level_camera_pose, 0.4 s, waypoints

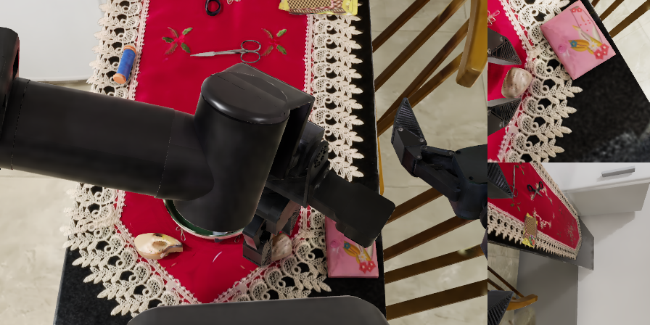R 214 676 478, -15 25 96, 99 2 15, 103. L 25 862 384, 0 100 0, -55 0 -84, 43. Camera 879, -1 87 50, 100 1 0
R554669370485525596599502515103 L506716346500600500445500416043

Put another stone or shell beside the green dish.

L504708349500600500448500415044
